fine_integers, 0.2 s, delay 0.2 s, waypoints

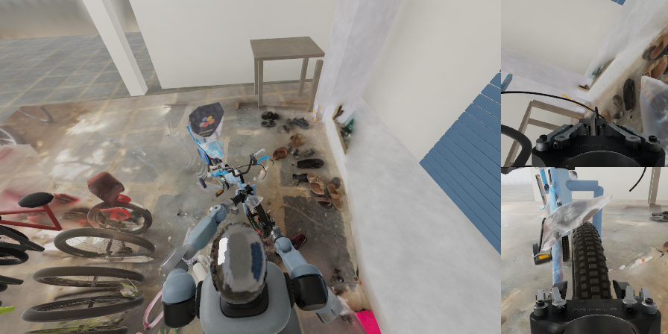R 553 -139 378, 88 29 -36, 31 -95 -2, 64. L 678 -76 545, 67 -73 -17, -35 -10 -93, 8. Camera -130 -27 1670, 67 -4 -74, -9 -100 -3
55296,-13897,37761,-24180,-3658,-16498,6408,67784,-7617,54473,-11335,19105,-18260,793

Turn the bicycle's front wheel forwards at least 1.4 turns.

56421,-13568,38577,-24166,-3712,-16508,6322,68178,-8289,56657,-10951,18707,-18753,0
